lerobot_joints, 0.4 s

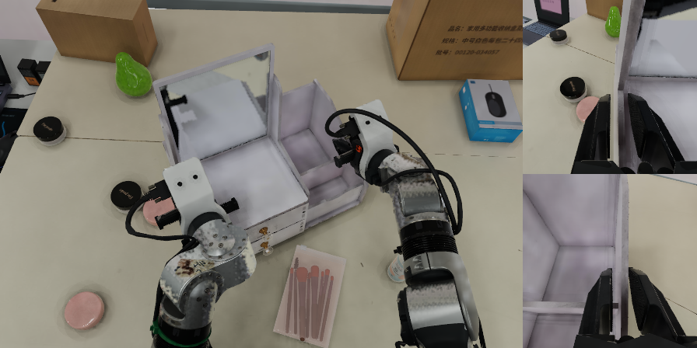R joints -67 -21 11 59 15 26 29, 481 -98 86, 74 43 -51, 50 -87 -1, 14. L joints -34 -4 -5 -22 -37 60 76, 356 142 125, 78 46 -44, 51 -86 -1, 15. Camera 64 12 668, 51 3 -86, 6 -100 0
{"right_j1.pos": -67.1, "right_j2.pos": -21.2, "right_j3.pos": 11.3, "right_j4.pos": 59.0, "right_j5.pos": 15.2, "right_j6.pos": 25.5, "right_j7.pos": 28.8, "right_grip.pos": 18, "left_j1.pos": -34.4, "left_j2.pos": -3.6, "left_j3.pos": -4.6, "left_j4.pos": -22.0, "left_j5.pos": -36.6, "left_j6.pos": 59.8, "left_j7.pos": 76.1, "left_grip.pos": 19}

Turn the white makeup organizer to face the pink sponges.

{"right_j1.pos": -67.1, "right_j2.pos": -21.2, "right_j3.pos": 11.3, "right_j4.pos": 59.0, "right_j5.pos": 15.1, "right_j6.pos": 25.5, "right_j7.pos": 28.8, "right_grip.pos": 0, "left_j1.pos": -32.3, "left_j2.pos": -2.3, "left_j3.pos": -7.5, "left_j4.pos": -22.4, "left_j5.pos": -34.9, "left_j6.pos": 56.7, "left_j7.pos": 74.8, "left_grip.pos": 0}
